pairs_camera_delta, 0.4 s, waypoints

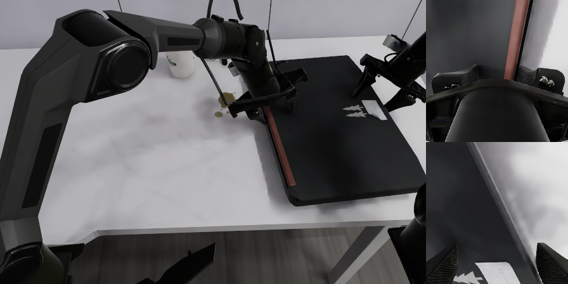R 353 -92 760, -40 58 71, 87 48 9, 70. L 137 -63 732, 42 48 77, -87 45 19, 54. Camera 593, -2 -62 -79

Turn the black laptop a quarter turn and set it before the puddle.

R: position x=-34 y=+10 z=-28 rotation rx=-3.2 ry=+0.1 rz=+8.0 grip=-3 | L: position x=+17 y=-25 z=-26 rotation rx=+1.1 ry=+5.5 rz=+3.4 grip=-3
